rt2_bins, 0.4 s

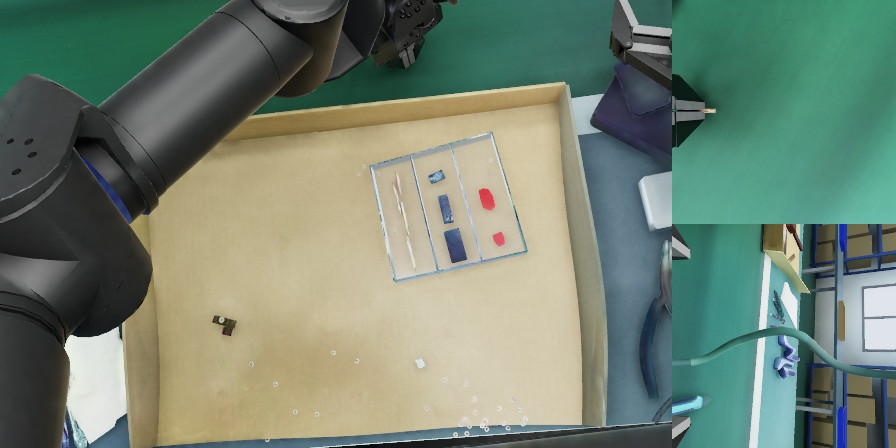R 464 -217 122, 95 16 -27, 17 -99 0, 107. L 472 39 10, 0 1 -100, 50 -87 -1, 2. Camera 152 -16 854, 16 17 -97, -9 -98 -18

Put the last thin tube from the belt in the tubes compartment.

0 128 128 128 128 128 128 0 128 128 145 128 128 128 255
